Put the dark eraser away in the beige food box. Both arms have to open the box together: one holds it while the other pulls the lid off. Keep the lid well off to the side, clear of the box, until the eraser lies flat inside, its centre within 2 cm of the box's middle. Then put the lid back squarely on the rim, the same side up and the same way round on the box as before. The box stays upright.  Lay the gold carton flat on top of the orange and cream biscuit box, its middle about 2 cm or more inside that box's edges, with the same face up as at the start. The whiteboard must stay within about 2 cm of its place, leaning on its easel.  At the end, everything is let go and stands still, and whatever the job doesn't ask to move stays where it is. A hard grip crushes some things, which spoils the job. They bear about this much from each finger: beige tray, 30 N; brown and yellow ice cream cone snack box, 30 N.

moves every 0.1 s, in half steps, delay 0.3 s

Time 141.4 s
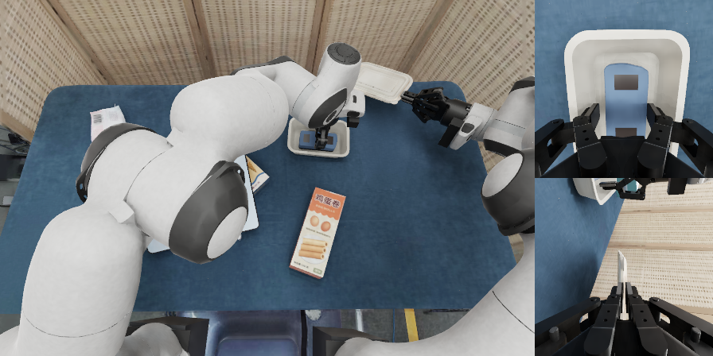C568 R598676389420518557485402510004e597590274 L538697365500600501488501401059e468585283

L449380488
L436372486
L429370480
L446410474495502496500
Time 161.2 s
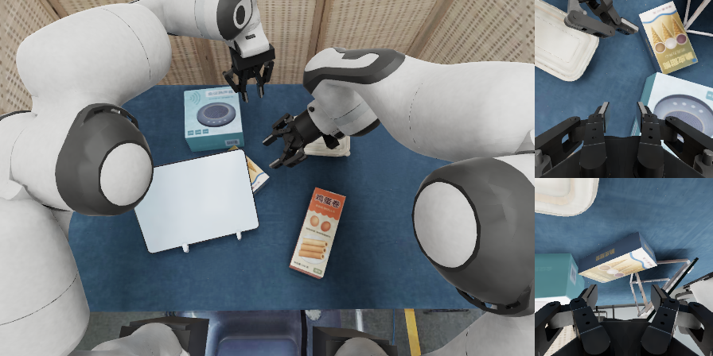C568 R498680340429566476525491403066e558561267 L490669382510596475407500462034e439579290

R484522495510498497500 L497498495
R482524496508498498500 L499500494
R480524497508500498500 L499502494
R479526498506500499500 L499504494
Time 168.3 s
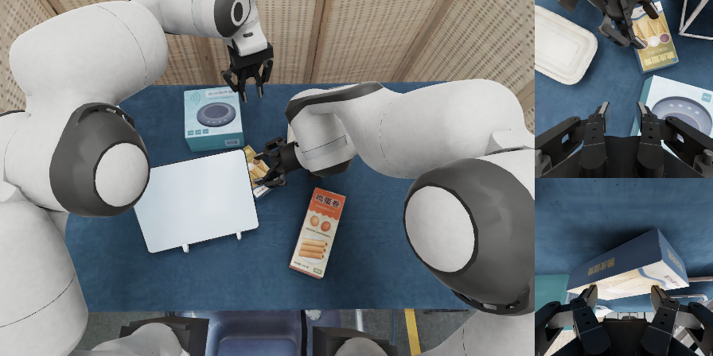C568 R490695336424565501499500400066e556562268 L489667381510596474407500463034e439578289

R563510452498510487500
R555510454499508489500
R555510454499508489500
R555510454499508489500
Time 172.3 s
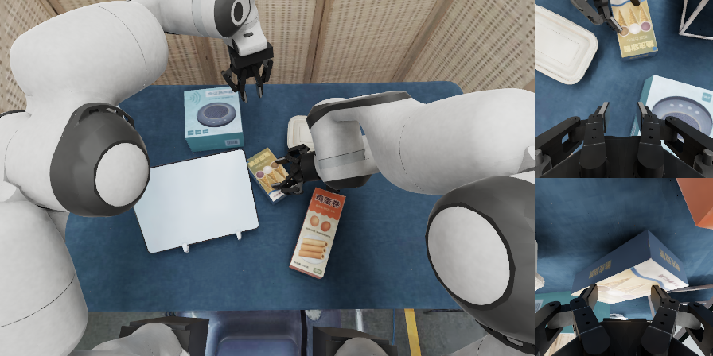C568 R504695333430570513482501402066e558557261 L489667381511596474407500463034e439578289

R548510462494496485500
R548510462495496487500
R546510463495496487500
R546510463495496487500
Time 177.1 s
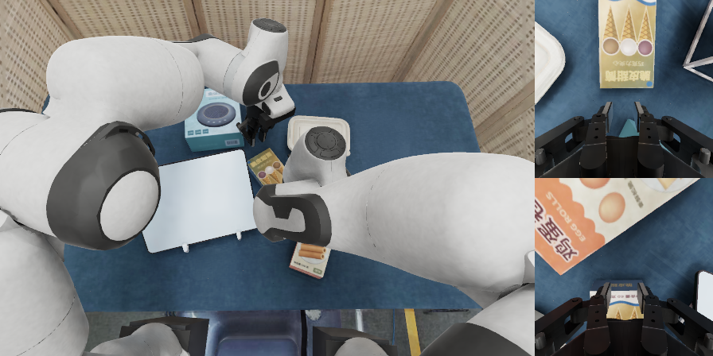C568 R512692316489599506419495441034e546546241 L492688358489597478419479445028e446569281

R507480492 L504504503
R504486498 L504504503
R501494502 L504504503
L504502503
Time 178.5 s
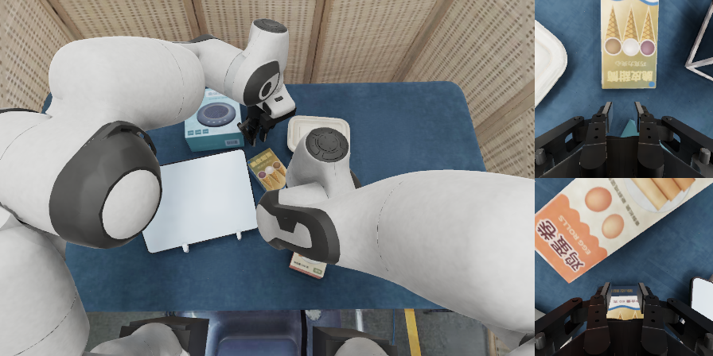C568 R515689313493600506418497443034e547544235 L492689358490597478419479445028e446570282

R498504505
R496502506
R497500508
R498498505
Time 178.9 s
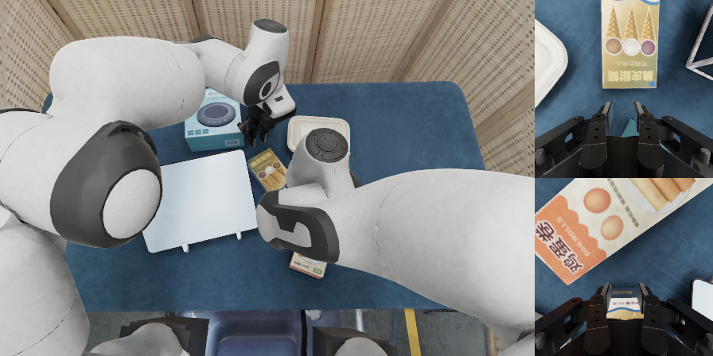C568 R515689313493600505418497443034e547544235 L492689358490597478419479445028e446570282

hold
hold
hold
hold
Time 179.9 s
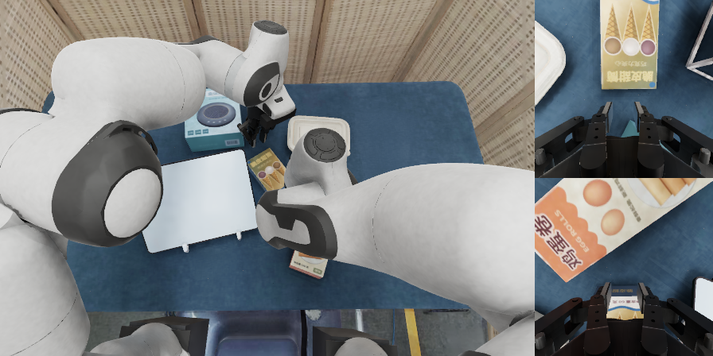C568 R514691314493600506418497442034e547545238 L492691358489597478419478445028e446571282

R492536506 L492532493
R495518507 L491518496
R496506505 L490508498
R495498507 L495504494
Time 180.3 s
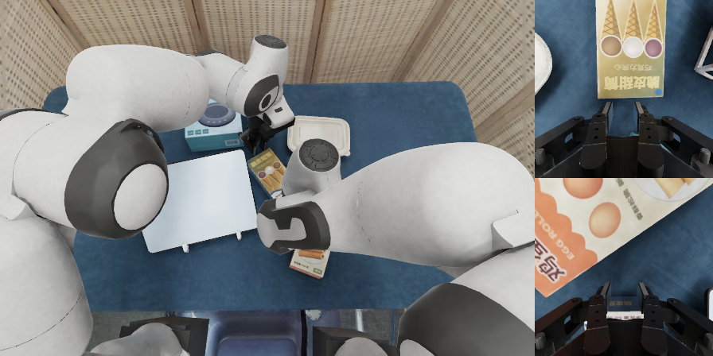C568 R513700313492600505419497442034e546548246 L492698356489597476419478446028e446573284

R495496507 L501504488
R494496505 L501504488
R494498505 L502502483
R493498508 L506500481
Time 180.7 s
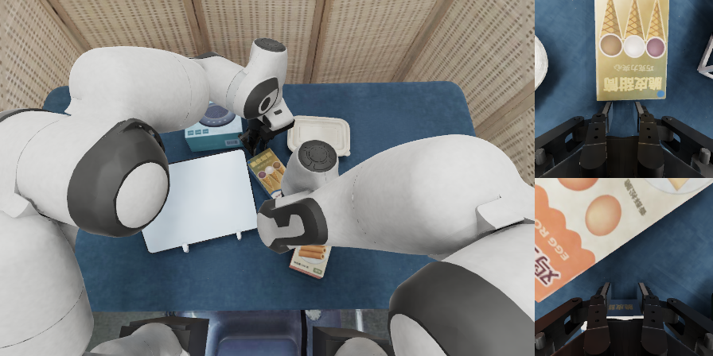C568 R513702314492600505419496442034e545550249 L492699355490597476419478446028e446574285

R493498508 L506498481
R491500509 L507496478
R490500512 L508496476
R489502510 L506494477
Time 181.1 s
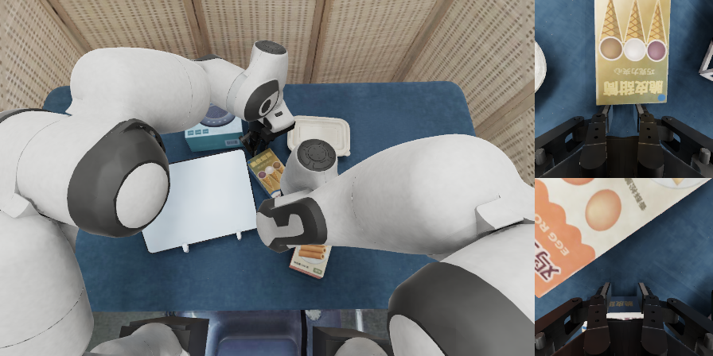C568 R512701314492600505419497442034e545550249 L492700354490597476419478445028e446574285

R491500509 L504494478
R492500506 L503494480
R492500506 L503494480
R492500506 L503494480
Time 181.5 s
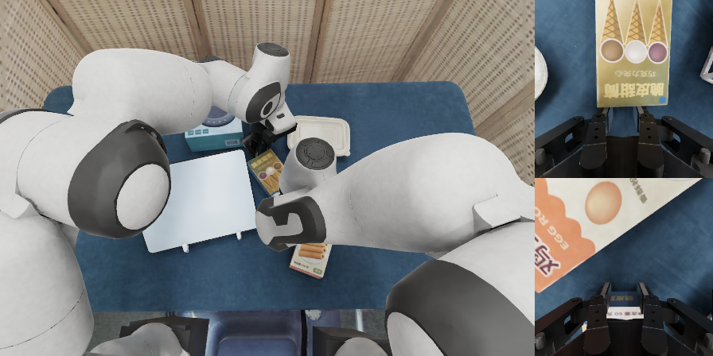C568 R512701316492600506419497442034e545550249 L494700353490597476419478445028e447574284

R492500506 L503494480
R492500506 L502494481
R494500505 L501496479
R493498508 L500498482
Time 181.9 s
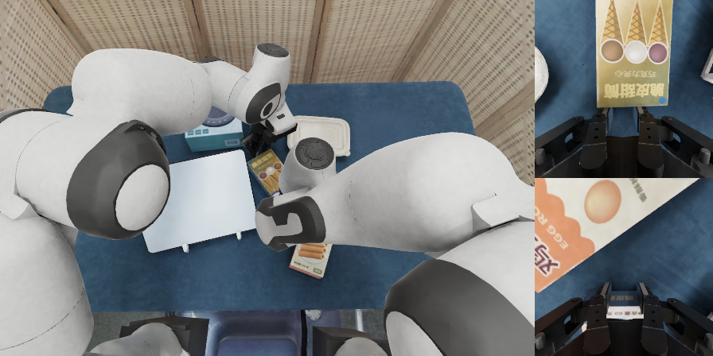C568 R512701316492600506418497442034e545550250 L494700353490597477419479445028e447573284

R493498508 L502502486
R494496510 L504504487
R495496512 L505506488
R495496512 L505508488
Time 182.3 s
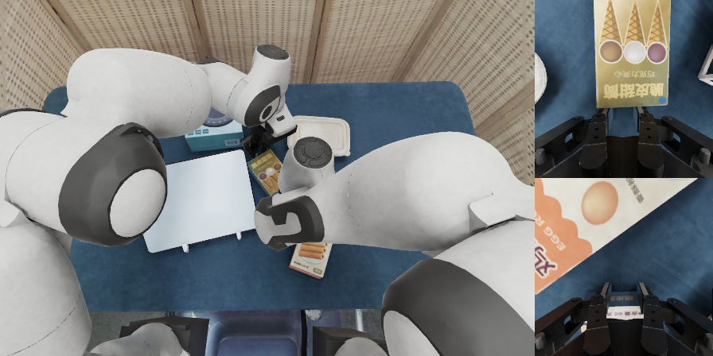C568 R511702315493600504418497443034e544550250 L493699352490597480419480445028e447571282

R495496512 L506508490
R495496512 L506506490
R495496512 L506506490
R495496512 L506506490
R495496512 L506506490
R495496512 L506506490
R495496512 L506506490
R494494514 L507508487
R491492518 L510510484
R491486518 L510504484
R491480518 L510498484
R493468517 L510484484
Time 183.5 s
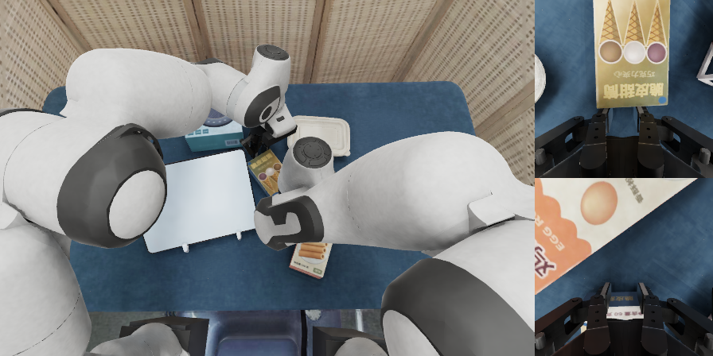C568 R511702315493600504418496443034e544550250 L493699352489597480419480445028e447571282

R495456516 L511474483
R497442515505502502500 L513464482
R500430513506502504500 L514456479495500498500
R499434512506502504500 L513466477493500499500
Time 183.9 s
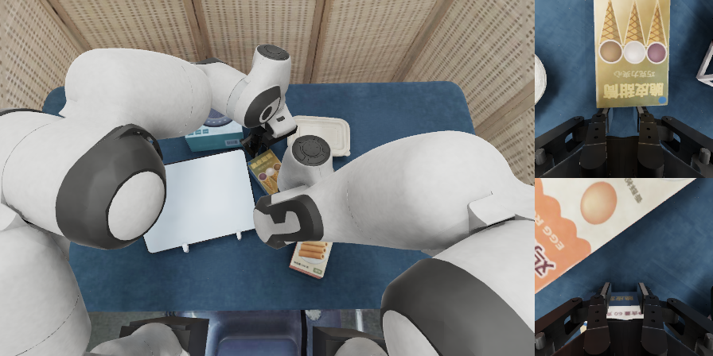C568 R511702315493600503418496442034e544550250 L493698352489597480419480445028e447570282

R498442510506502504500 L512478476490500498500
R499454507506502504500 L513492473490498498500
R499464507507502505500 L513500473489498497500
R499468507507504505500 L515504472489498497500
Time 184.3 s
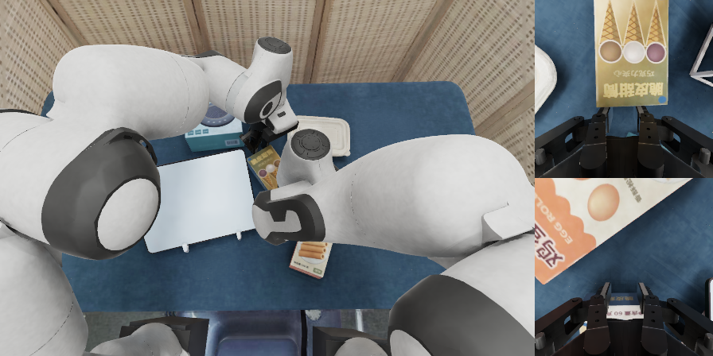C568 R511698316494600502418497442034e545549247 L493692353489598483419481445028e447567279

R499468507507504505500 L516504474489498497500
R499468507507504505500 L514504475489498497500
R500468509507504505500 L515502477489498497500
R500468509507504505500 L515502477489498497500
R500468509507504505500 L515502477489498497500
R500468509507504505500 L515502477489498497500
R500468509507504505500 L515502477489498497500
R500468509507504505500 L515502477489498497500
R500468509507504505500 L515502477489498497500
R503452510507504505500 L519494477489498497500
R504436512507504505500 L523486475489498497500
R513416511507502505500 L531472473489498497500
R520400508507500505500 L538460469489498497500
R529392503507496505500 L543450462487494497500
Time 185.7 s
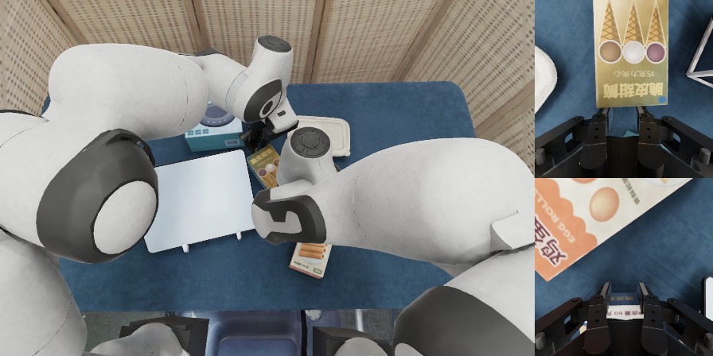C568 R511697316494600502418497442034e545548245 L493691353489598483419481445028e447566278

R535392498510494506500 L547444456487490497500
R545402491510490506500 L551450447487486496500
R550414483513486507500 L555458436487482496500
R560434476511478508500 L557474423487476496500
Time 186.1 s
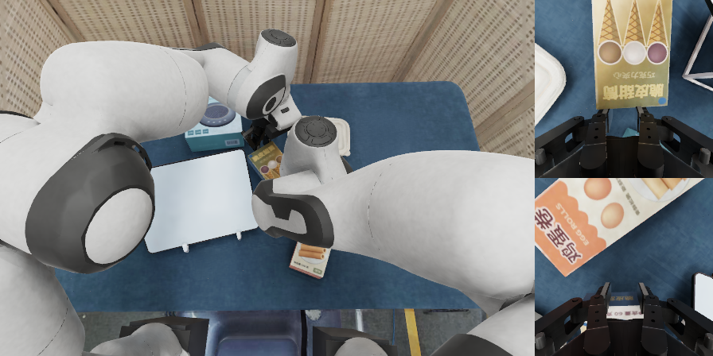C568 R514689315495600500419496442034e546545238 L495686352488598484419481444028e447564276

R565448469511474508500 L557484414488470495500
R568462465511470508500 L558494407488468495500
R566468466511470508500 L558496407490466494500
R564472467511470508500 L563498409490466494500
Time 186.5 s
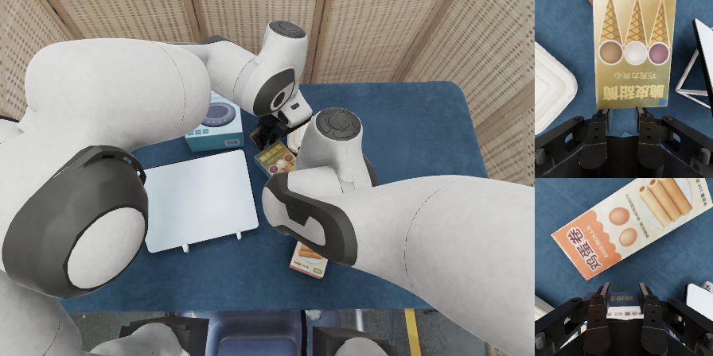C568 R521681312495600500424496436034e549542227 L500680347490598482424481438028e447561272

R564474467511470508500 L566498410492466493500
R565476469511470508500 L570498412492468493500
R565478469509470509500 L575496414494468492500
R562480468508470507500 L577498418494468492500
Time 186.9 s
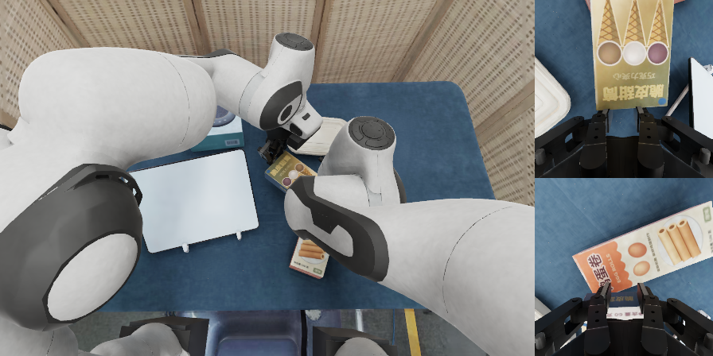C568 R533680306494600499435495424034e552541221 L505679337493598480436480426028e448558268

R559482470508470507500 L578498420494470492500
R552490471510472506500 L576504425494472492500
R548496471509472504500 L576508429495476491500
R538506474509476504500 L572516438495480491500
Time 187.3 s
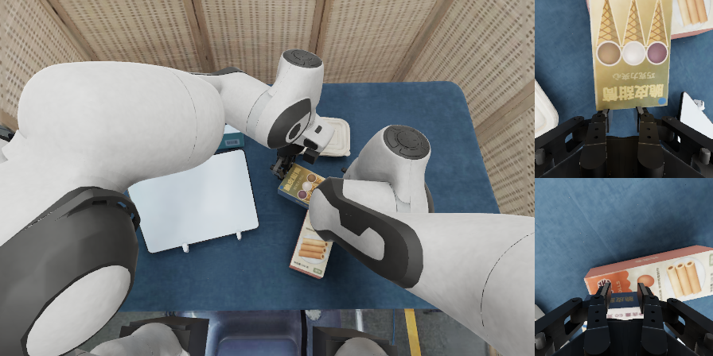C568 R543681302493600497446494416034e554540217 L511680328496598479447480417028e449555264

R529510478511480503500 L566520448495484491500
R515508486510486502500 L556514464495490491500
R503514489510490502500 L551514476495494489500
R496518493510492502500 L547512487495496489500
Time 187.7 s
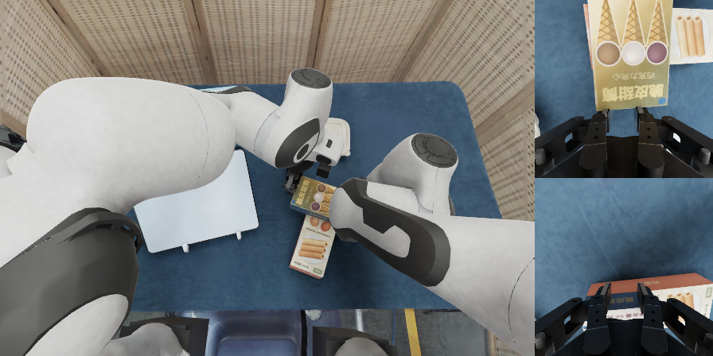C568 R552682298491600496458493410034e556540216 L517682319499598479459480411028e451554261

R495522496507494501500 L546514490495498489500
R493522495505496502500 L547514491495498491500
R492522493505496502500 L547516496495500491500
R490522494506496504500 L548518498495500491500
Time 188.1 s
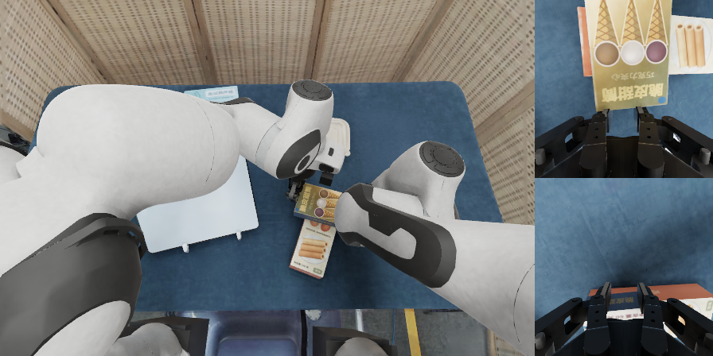C568 R556685297491600498462495408034e556540217 L518685315500598478464480409028e451554260

R488524495506496504500 L547520500495500491500
R487522493505498504500 L548520502495500491500
R485516492505498504500 L547516503495502491500
R483510493505498504500 L547514503495502491500
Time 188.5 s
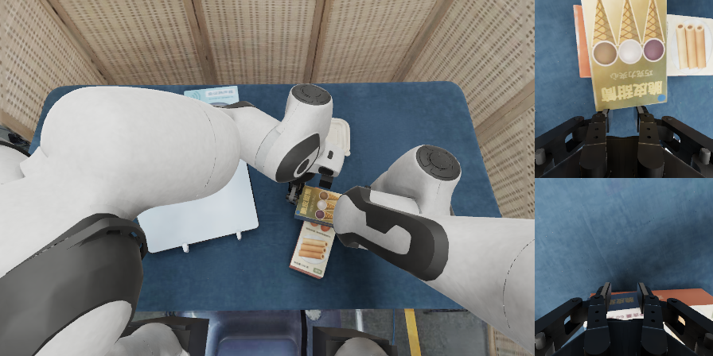C568 R556687297492600498463495407034e556541220 L518686314500598478464480409028e452554260

R483506493505498504500 L547512503495502491500
R483504493505498504500 L547512503495502491500
R483504493505498504500 L547512503495502491500
R483504493505498504500 L547512503495502491500
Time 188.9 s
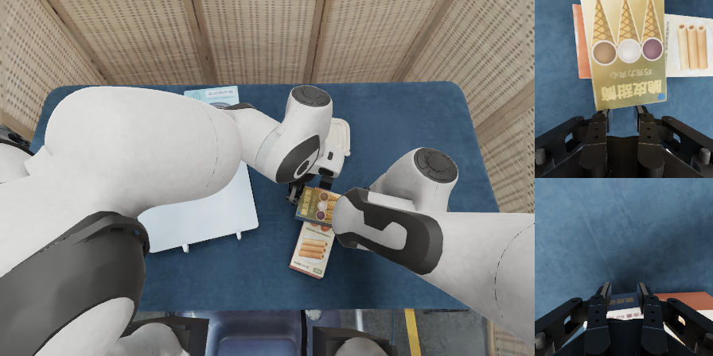C568 R557689297493600498463496407034e556541222 L518687314500598478465480409028e452554261

R483504493505498504500 L547512503495502491500
R483504493505498504500 L547512503495502491500
R483504493505498504500 L547512503495502491500
R483504493505498504500 L547512503495502491500
R483504493505498504500 L547512503495502491500
R483504493505498504500 L547512503495502491500
R483504493505498504500 L547512503495502491500
R500500500500500500500 L500500500500500500500
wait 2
R499502494 L506500504
R499504489 L511498508
R498506487 L514500509
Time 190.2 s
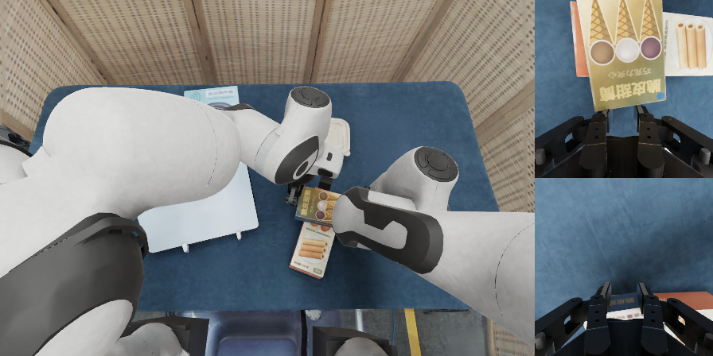C568 R557689298493600499463496407034e556541222 L517687313499598478465479409028e452554261

R498504487 L512500510
R498504487 L512500510
R499502489 L512500510
R499502489 L512500510
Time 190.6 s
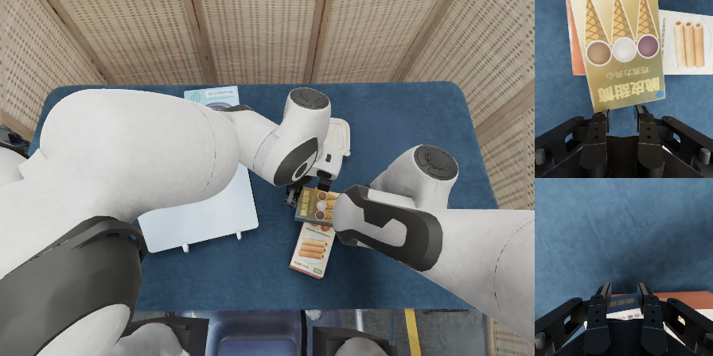C568 R557689299493600499463496407034e556541223 L517687313499598478465479409028e452554260

R498500492 L509502509
R497500495 L505504506
R498498496 L502506504
L499506503
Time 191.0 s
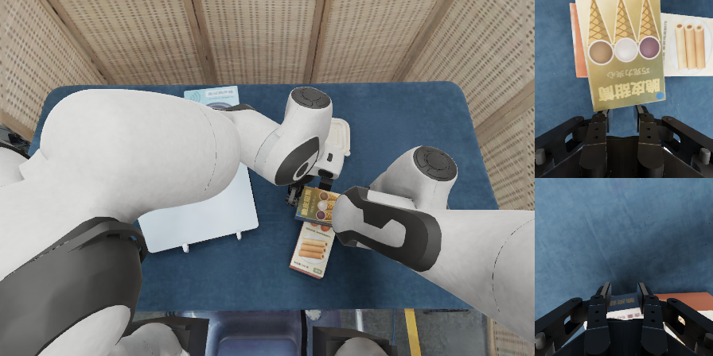C568 R557689298493600498463496407034e556541223 L518687313500598479465480408028e452554260

L498506501
hold
hold
hold
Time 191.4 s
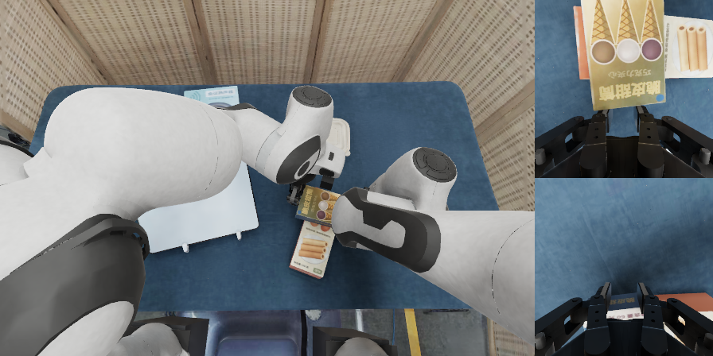C568 R557690297493600498463495407034e556541223 L519687314500598479465480409028e452554261

L497498499
L497498499
R512496496 L487496502
R525496492 L476496506
R533480490 L471476506
R539466489 L470456507
R537438497500496500518 L466430504500498500540
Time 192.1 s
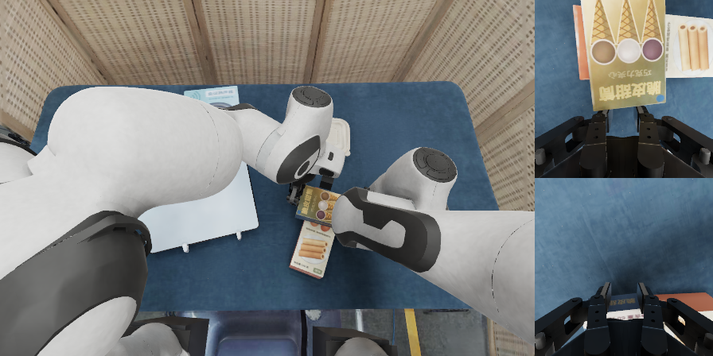C568 R557690297493600498463495407034e556541222 L519687314500598478464480409028e452554261

R531416504502492499518 L464410505503496501540
R526414534501488497518 L453404504507492501540
R523420558502486495506 L441406503510490502540
R523434576501484493500 L430414500513488503532
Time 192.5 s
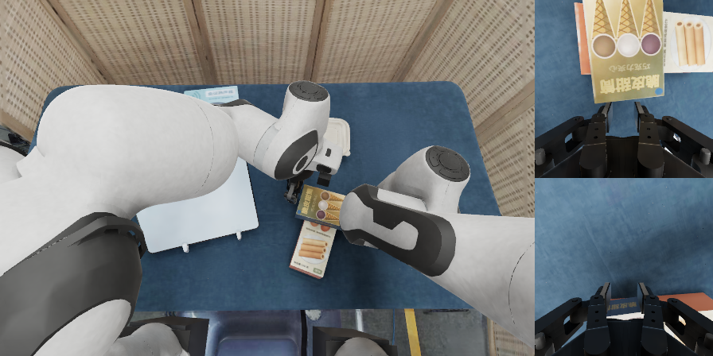C568 R560686297492600498461495408040e556541219 L517684315500597478464479409035e451553259

R524460560499486494500 L436440493510490502519
R523478567496484493500 L432446490510488502507
R522490574494482492500 L427448490511486503500
R522496590494482492500 L422442493513484503500
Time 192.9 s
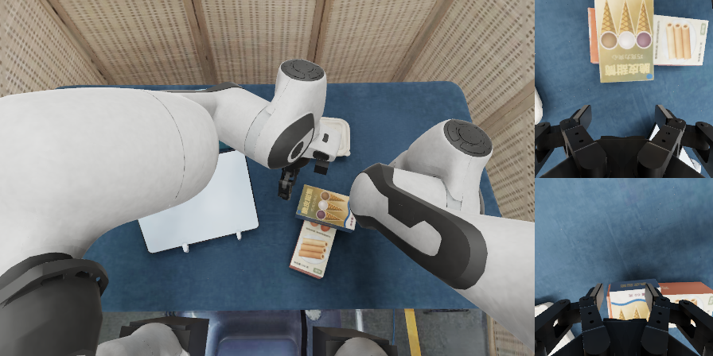C568 R561674304492600501464498407052e556540212 L513672318501598482467483407082e447549252

R522504578492484493500 L433450492511486503500
R522514586492484493500 L430446491513484503500
R523520592491482491500 L429442489513482503500
R521520602493480490500 L423438490514480502500
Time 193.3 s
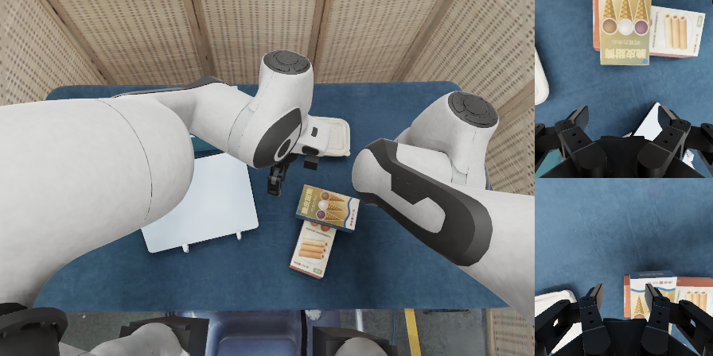C568 R561668314493600502468500405052e556540215 L507666319501599487471488405085e444545245

R522520586493484490500 L431448488513482503500
R521526588494484492500 L430446486513482503500
R523530592494482492500 L427446486513480503500
R524532600493480490500 L424442487513480503500
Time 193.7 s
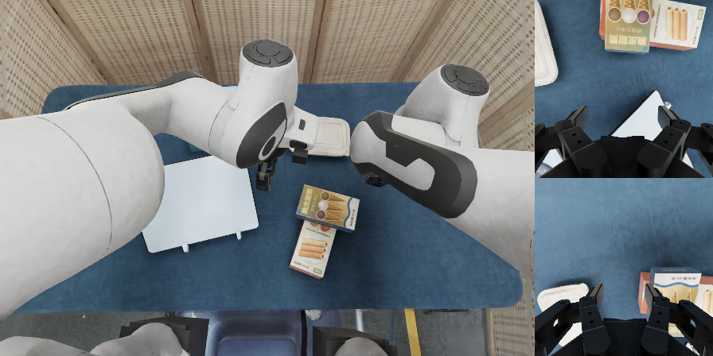C568 R562668325494600502472500404052e556541225 L500658320502600492475493403085e441543237

R522530583493484490500 L433452487511482503500
R522544583493484490500 L449468484508486503500
R524558582493482490500 L464482483504488503500
R526566586493480490500 L473494482502490504500
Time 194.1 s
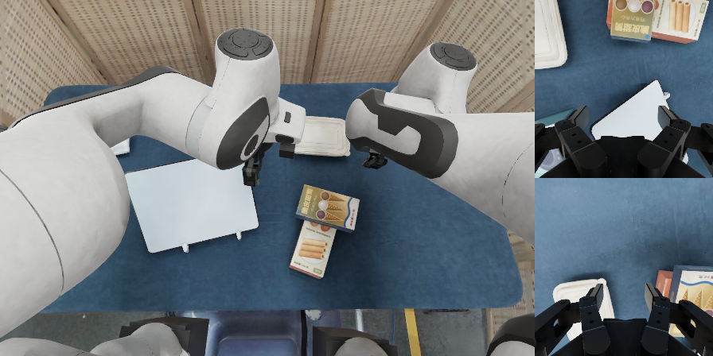C568 R562669337495600502477501403052e556544236 L493651321502600498480498402085e438541229

R527560574495482491500 L476498483501490502500
R526560568495484491500 L477498485501492502500
R526558559497486490500 L477498485501492502500
R525552552497486490500 L478496489501494502500
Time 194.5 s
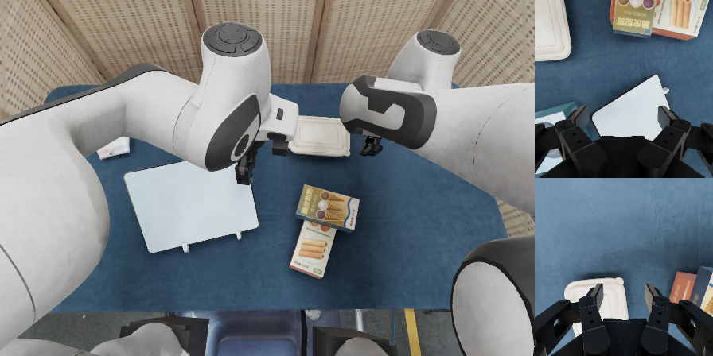C568 R562673345496600501481500402052e556547246 L491648321502600500482500402085e437541225

R525548548497486490500 L484494490
R526544543500488491500 L492494493
R526540538500488491500 L498496496
R527536535500490491500
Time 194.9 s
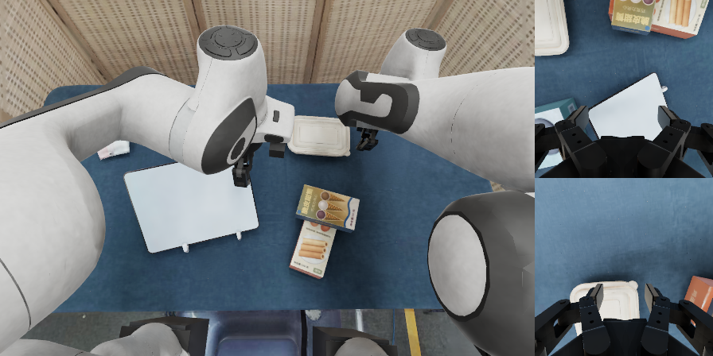C568 R562680353496600499485499401052e556552255 L489649320501600500485500401085e436541223

R526534534500490491500 L504502500
R525534532500490491500 L505504502
R525534532500488491500 L505504502
R525532527500488491500 L504504503
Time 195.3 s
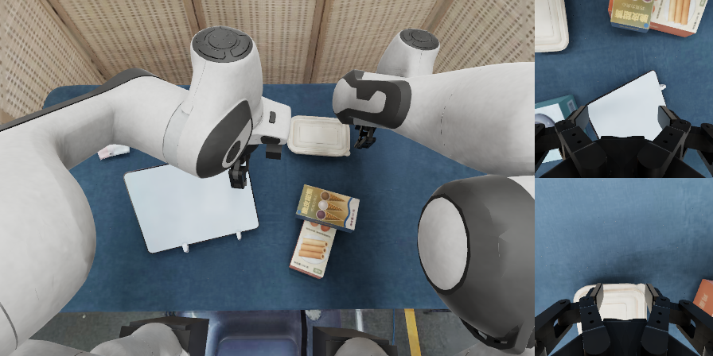C568 R562683356497600499487499401052e556555259 L487648319501600501486501401085e436541221

R526528525500490491500 L504504503
R526524520500492491500 L502504504
R527520518500492491500 L502504504
R527520518500492491500 L502504504
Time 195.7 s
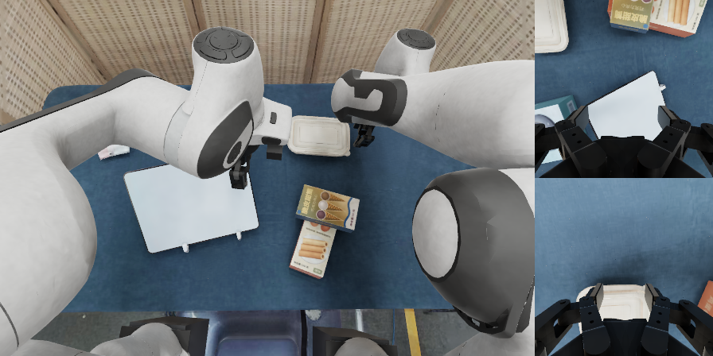C568 R562685358497600499488498401052e556557261 L488648319501600501486501401085e436541221

R527520518500492491500 L502504504
R523518515501494493500 L502502504
R519516511500496496500 L502502504
R512508505 L502500504
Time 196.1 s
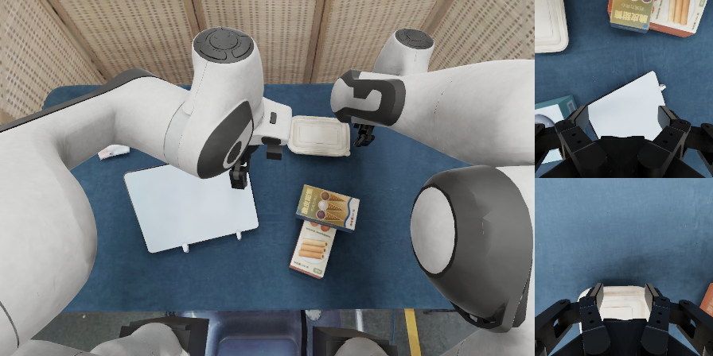C568 R563685358498600499489499401052e556557262 L488648319501600501486501401085e436541221

R505502502 L503498505
R500496500 L503498505
R499492498 L503498505
R498494496 L502498504
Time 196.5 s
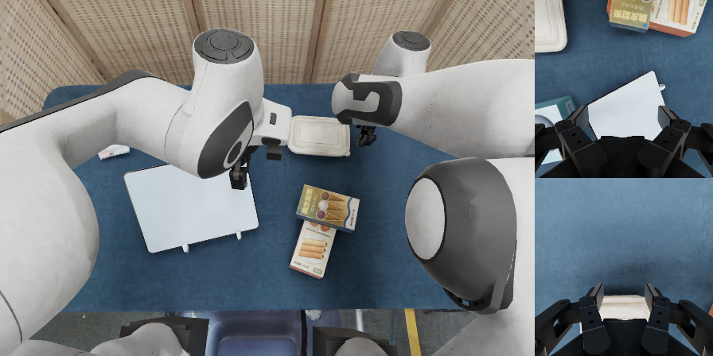C568 R566688360501600499491499400052e557559264 L487648319501600500486500401085e436541221

R497494495
R497496495
R497496495
R497496495
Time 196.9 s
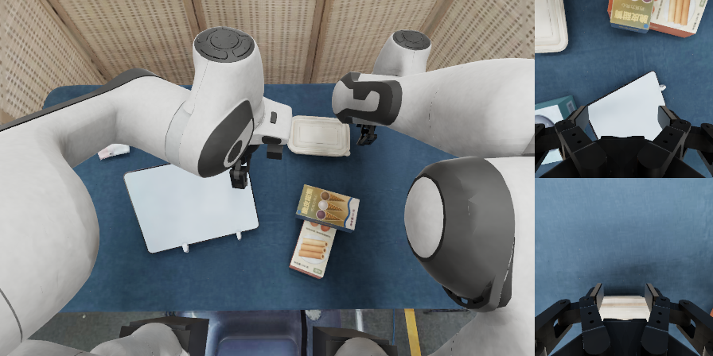C568 R566688361501600499492499400052e557560265 L488648319501600500486500401085e436541222

R497496495
R497496495
R495520496
R495546498
R488558499
R482568505
R467558510
R454542515502500499500
R443524520502500499500
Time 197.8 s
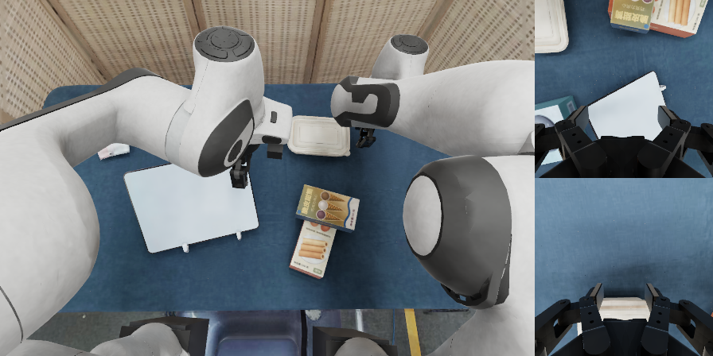C568 R565691360501600499492499400052e556560266 L488648319501600500486500401085e436541222

R439514525
R439510527502502499500
R448512527
R458516524
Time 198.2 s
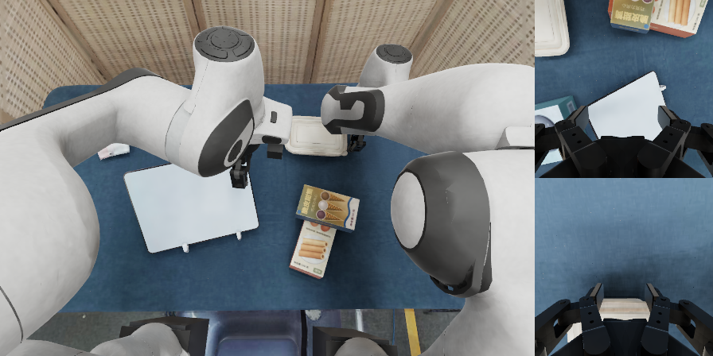C568 R560696360501600498495498400052e555562268 L488648319501600500486500401085e436541222

R474518520
R478518518
R481518516497506499500
R480518517
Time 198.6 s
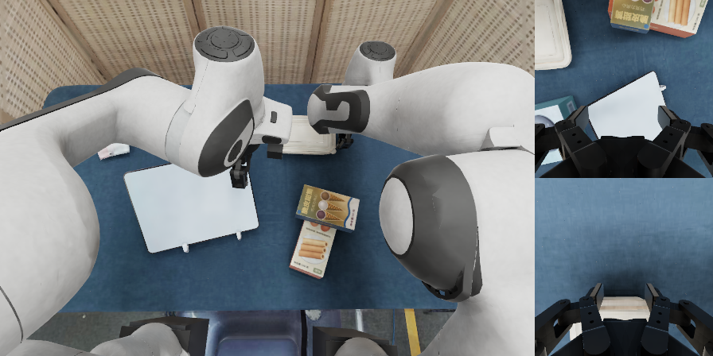C568 R552695362501600500496500400052e552563268 L488648319501600500486500401085e436541222

R477518516
R475516517
R474516515
R480516513497506499500
